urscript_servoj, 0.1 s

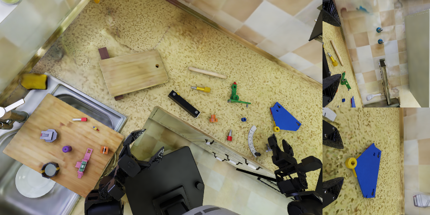R joints 75 -19 -26 -123 -57 -13 -26, 116 -591 40, 57 -63 -53, -75 -66 -1, 59. L joints 17 22 -12 -107 14 -23 -46, 349 9 182, 40 -90 16, -88 -43 -19, 92. Camera 363 79 799, 13 -20 -97, -36 -92 14
servoj([1.3075, -0.3371, -0.4480, -2.1420, -1.0028, -0.2327, -0.4528]) # right
rq_move(92) # right
servoj([0.3040, 0.3795, -0.2108, -1.8740, 0.2380, -0.4002, -0.8114]) # left
rq_move(0) # left

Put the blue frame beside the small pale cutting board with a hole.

servoj([1.2823, -0.3569, -0.4497, -2.1149, -1.0147, -0.2271, -0.4534]) # right
rq_move(113) # right
